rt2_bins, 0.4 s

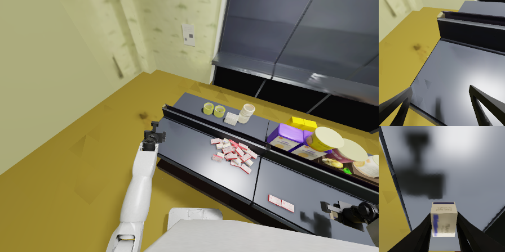R 153 -719 101, -5 -18 -98, 94 -35 2, 36. L 605 294 178, 79 7 -61, -1 -99 -14, 89. Base. Camera 158 60 896, 58 1 -82, 2 -100 0

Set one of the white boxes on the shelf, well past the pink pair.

0 95 96 119 128 131 119 159 128 128 128 128 128 128 3 128 128 128
